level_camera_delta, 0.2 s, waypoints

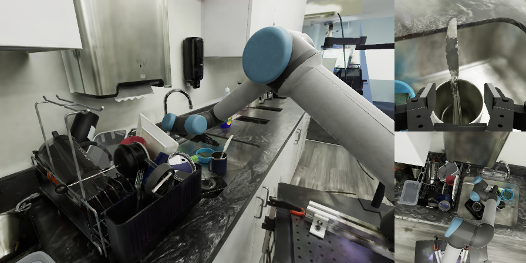R 77 392 896, 69 54 48, 57 -1 -82, 50. Camera 432, 0 35 94, 100 1 0

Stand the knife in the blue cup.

R498495500500500500499
